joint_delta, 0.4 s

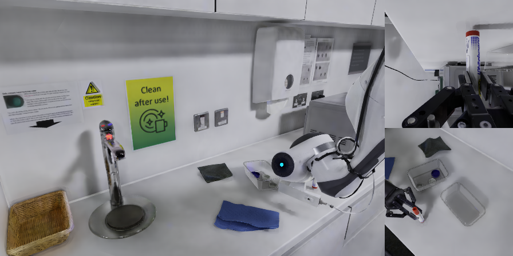R joints 64 18 -70 -139 -70 131 138, 483 -223 77, 9 -90 -42, 100 10 0, 18. Camera 132 642 533, 75 -58 -31, -61 -79 -2

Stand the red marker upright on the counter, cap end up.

R500487498499496495494482
